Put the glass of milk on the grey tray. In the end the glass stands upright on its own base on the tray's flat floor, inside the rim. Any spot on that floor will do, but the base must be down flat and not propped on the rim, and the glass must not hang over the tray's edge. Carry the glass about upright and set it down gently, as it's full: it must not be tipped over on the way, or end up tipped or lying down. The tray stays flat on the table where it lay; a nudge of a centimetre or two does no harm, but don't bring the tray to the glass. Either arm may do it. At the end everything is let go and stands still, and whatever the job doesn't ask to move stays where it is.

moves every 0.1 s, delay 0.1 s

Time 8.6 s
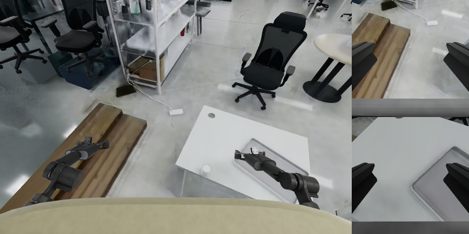C548 R592706369496569572600499507079e604639236 L401693377502565576600497500078e393639241 E500547

R404555449498484501500e482498481
R415542450499485501500e485498483
R446524466500491501500e491498489
R480508486e497499495
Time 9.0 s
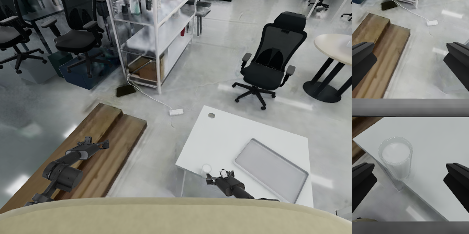C548 R555728348479571567596500530079e597638229 L401693377502565576600497500078e393639241 E500547

R497501498
hold
hold
hold
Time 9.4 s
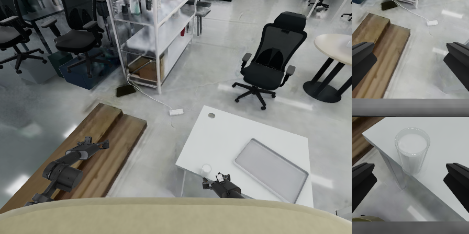C548 R552729346478571567595500531079e596638229 L401693377502565576600497500078e393639241 E500547

hold
R499503505
R497507509
R497508510
R498505507
R498505508
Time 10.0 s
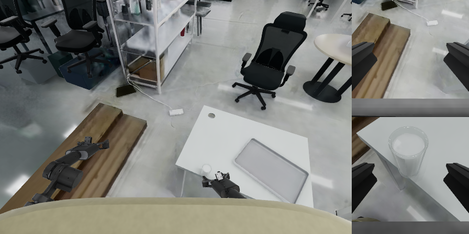C548 R552732350479571567595500530079e596639234 L401693377502565576600497500078e393639241 E500547

R497507510
R497507511
R498505507
R498505507
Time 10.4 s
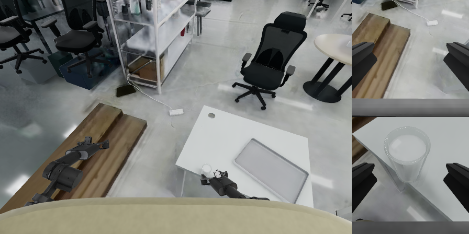C548 R551735353479571567595500530079e595639239 L401693377502565576600497500078e393639241 E500547

R497507510
R497508511
R498504508
R498505507
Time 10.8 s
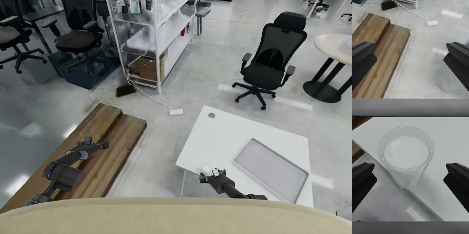C548 R551739357479571567595500531079e595638246 L401693377502565576600497500078e393639241 E500547

R497508509
R497508511
R498504508
R498502507
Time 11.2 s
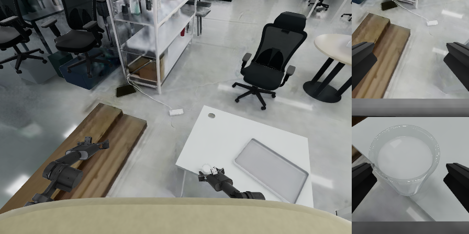C548 R550741360479571567595500531079e595637252 L401693377502565576600497500078e393639241 E500547

R498504507
R498504506
R498502505
R499501502501500500460
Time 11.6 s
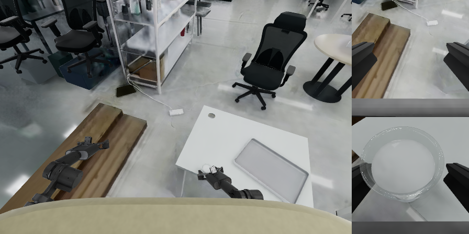C548 R549743363479571567595500531079e594636257 L401693377502565576600497500078e393639241 E500547

R500500501501500500460
R500500500500500500460
R500500500500500500460
R500500500500500500460
